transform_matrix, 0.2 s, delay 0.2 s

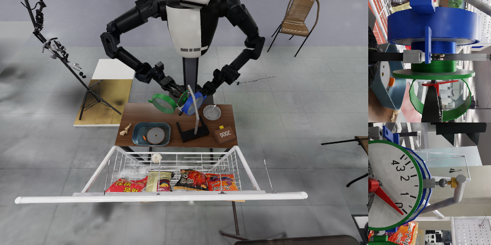R 398 -73 238, 73 68 1, 68 -73 -2, 17. L 391 22 169, 68 -73 -5, -73 -68 0, 11. Camera 955 -73 953, -46 1 -89, 3 100 0
right matrix: 0.007 0.682 0.732 0.398 -0.016 -0.732 0.682 -0.073 1.000 -0.017 0.006 0.238; gripper: 0.017
left matrix: 0.033 -0.730 0.682 0.391 -0.039 -0.683 -0.729 0.022 0.999 -0.003 -0.051 0.169; gripper: 0.011

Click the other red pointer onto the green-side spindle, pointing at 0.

right matrix: 0.006 0.684 0.729 0.403 -0.014 -0.729 0.684 -0.067 1.000 -0.014 0.005 0.238; gripper: 0.000
left matrix: 0.033 -0.731 0.682 0.391 -0.040 -0.683 -0.730 0.022 0.999 -0.003 -0.051 0.169; gripper: 0.000
